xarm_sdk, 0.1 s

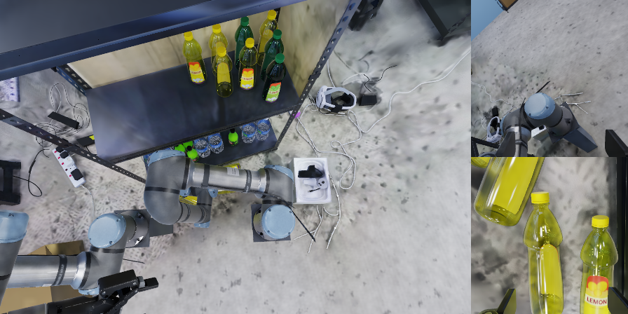R 221 18 190, 15 -25 -96, 99 9 13, 88. L -138 19 1138, 4 -77 -64, -83 33 -45, 87. Camera 3 -151 1677, 26 -1 -97, -4 -100 0
right.set_servo_cartesian([221.4, 18.4, 190.5, 172.4, 15.1, 93.4])
right.set_gripper_position(850)
left.set_servo_cartesian([-138.1, 19.4, 1137.7, -144.6, -38.7, -135.7])
left.set_gripper_position(841)

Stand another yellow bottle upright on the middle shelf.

right.set_servo_cartesian([218.3, -5.8, 130.4, 179.9, 25.1, 97.4])
right.set_gripper_position(848)
left.set_servo_cartesian([-138.1, 19.4, 1137.7, -144.6, -38.7, -135.8])
left.set_gripper_position(847)
